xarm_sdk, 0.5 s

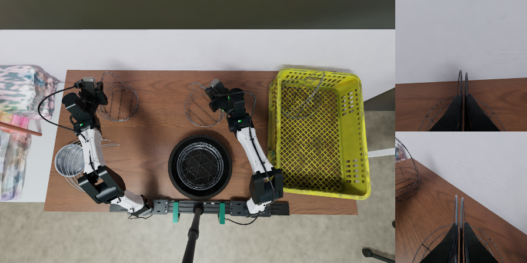R 522 -31 260, 66 66 -35, 71 -71 1, 7. L 544 446 269, 94 -5 -34, -6 -100 -2, 7. Camera 149 -1 1102, 22 1 -98, 2 -100 -1
right.set_servo_cartesian([522.3, -31.3, 259.9, 178.1, -69.3, 46.8])
right.set_gripper_position(65)
left.set_servo_cartesian([544.1, 445.8, 268.9, -177.0, -70.3, -6.5])
left.set_gripper_position(63)

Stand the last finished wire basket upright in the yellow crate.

right.set_servo_cartesian([509.8, -35.3, 307.3, 181.1, -67.5, 44.1])
right.set_gripper_position(0)
left.set_servo_cartesian([537.6, 444.5, 292.9, -179.0, -68.9, -4.2])
left.set_gripper_position(0)
